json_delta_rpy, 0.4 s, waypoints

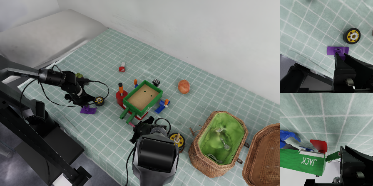R 245 -66 38, 17 61 -77, -98 6 -17, 9. L 183 216 64, 15 9 -98, 51 -86 0, 18. Camera -67 -331 826, 49 38 -79, 61 -79 -1

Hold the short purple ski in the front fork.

{"right": {"position": {"x": -0.1, "y": 0.2, "z": 0.0}, "rotation": {"roll": 0.0, "pitch": 0.1, "yaw": 0.0}, "grip": 0.00}, "left": {"position": {"x": -25.5, "y": -13.1, "z": 55.2}, "rotation": {"roll": 0.8, "pitch": 3.0, "yaw": -29.6}, "grip": 0.04}}
